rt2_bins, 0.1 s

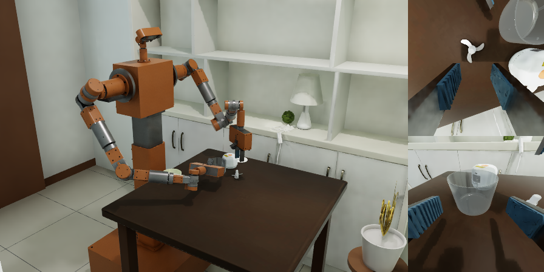R 375 97 55, -20 92 -34, 98 21 0, 88. L 481 180 113, 0 1 -100, -86 51 0, 39. Camera 1332 -1416 890, -53 78 -34, 83 56 0

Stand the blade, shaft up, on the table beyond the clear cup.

0 130 125 130 128 128 128 0 129 130 132 128 128 128 139
